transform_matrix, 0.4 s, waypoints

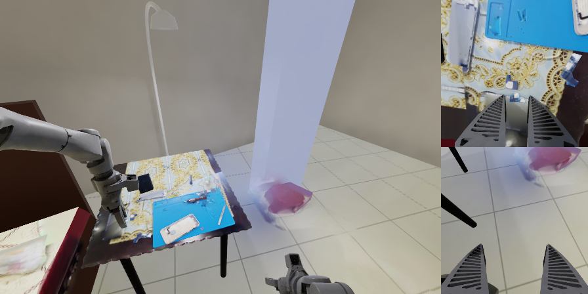R 415 -231 -217, 47 1 -88, -1 -100 -1, 119. L 529 431 15, 0 0 -100, -90 -43 0, 44. Base. Camera 39 26 644, 87 0 -49, 1 -100 0
right matrix: 0.881 -0.006 0.473 0.415 -0.010 -1.000 0.007 -0.231 0.473 -0.011 -0.881 -0.217; gripper: 0.119
left matrix: 0.433 -0.901 0.000 0.529 -0.901 -0.433 -0.001 0.431 0.001 0.000 -1.000 0.015; gripper: 0.044
base: 0.000 0.000 0.000

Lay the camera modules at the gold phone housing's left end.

left matrix: 0.430 -0.903 0.004 0.530 -0.903 -0.430 -0.004 0.430 0.006 -0.002 -1.000 0.015; gripper: 0.035
